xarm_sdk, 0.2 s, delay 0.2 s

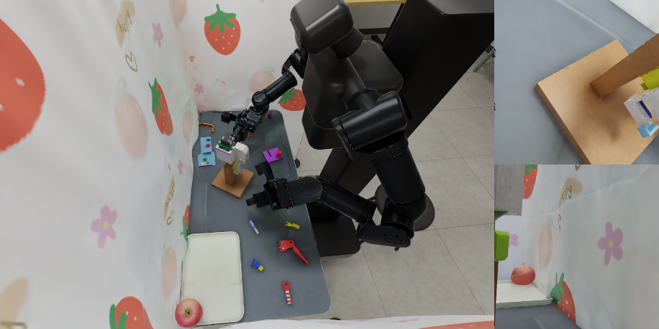R 335 -69 156, 54 84 0, 5 -3 -100, 38. L 263 165 83, 48 -31 -82, -84 -43 -33, 36. Camera 323 575 956, -5 -56 -83, -100 10 0
right.set_servo_cartesian([334.5, -69.4, 156.4, -89.7, -3.1, -32.9])
right.set_gripper_position(301)
left.set_servo_cartesian([263.4, 164.8, 82.7, -157.8, -27.6, -73.6])
left.set_gripper_position(286)

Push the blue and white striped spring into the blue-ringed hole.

right.set_servo_cartesian([333.4, -70.3, 156.2, -89.8, -3.0, -32.9])
right.set_gripper_position(298)
left.set_servo_cartesian([265.8, 216.8, 81.1, -169.5, -21.5, -68.6])
left.set_gripper_position(288)
